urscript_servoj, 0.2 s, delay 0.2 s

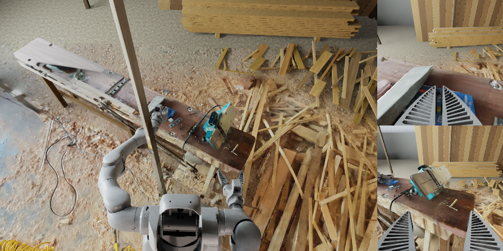R joints -128 4 7 -163 5 -18 5, 332 -262 152, 92 -2 -39, -2 -100 0, 119. L joints -8 33 80 -61 -80 7 20, 843 156 54, 87 -14 -47, -16 -99 -1, 10. Camera -161 -19 1346, 55 0 -83, 2 -100 2
servoj([-2.2370, 0.0677, 0.1285, -2.8429, 0.0789, -0.3056, 0.0934]) # right
rq_move(2) # right
servoj([-0.1400, 0.5737, 1.3993, -1.0729, -1.3893, 0.1242, 0.3494]) # left
rq_move(234) # left

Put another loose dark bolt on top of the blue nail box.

servoj([-0.1305, 0.5341, 1.3997, -1.0044, -1.3820, 0.1019, 0.3280]) # left
rq_move(255) # left
